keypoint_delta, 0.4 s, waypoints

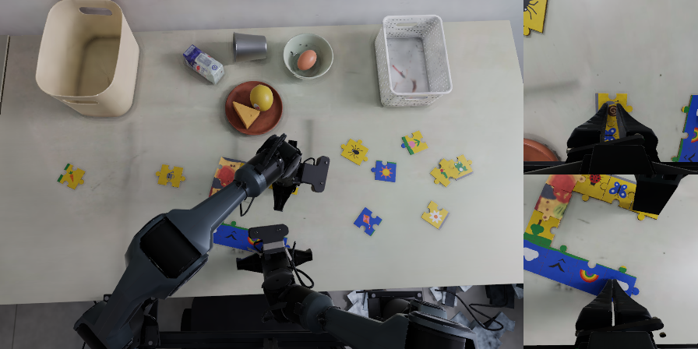R 26 819 1, -6 92 39, 99 2 12, 0. L 69 820 156, 15 99 -3, -23 0 -97, 17. Camera 834, 0 98 21, 100 0 0

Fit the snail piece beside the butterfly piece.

R520475491502501497502501497 L498479499501499503499500495
